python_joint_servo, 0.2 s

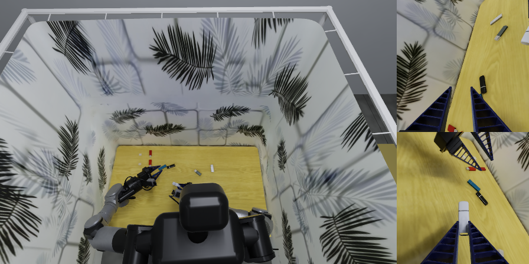R joints -23 -24 65 -110 17 47 -78, 335 93 84, 62 59 -51, 78 -41 47, 17. L joints -20 57 -41 -72 -8 -41 91, 443 202 114, 57 -79 -24, -61 -20 -77, 34. Camera -82 0 1422, 51 -4 -86, -7 -100 0
right.servo_j([-0.394, -0.425, 1.132, -1.927, 0.301, 0.817, -1.363])
right.gripper.move(0.017)
left.servo_j([-0.342, 0.988, -0.711, -1.251, -0.141, -0.708, 1.581])
left.gripper.move(0.034)

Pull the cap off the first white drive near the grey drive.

right.servo_j([-0.478, -0.470, 1.146, -1.831, 0.439, 0.658, -1.430])
right.gripper.move(0.000)
left.servo_j([-0.476, 0.994, -0.785, -1.167, -0.268, -0.838, 1.637])
left.gripper.move(0.035)
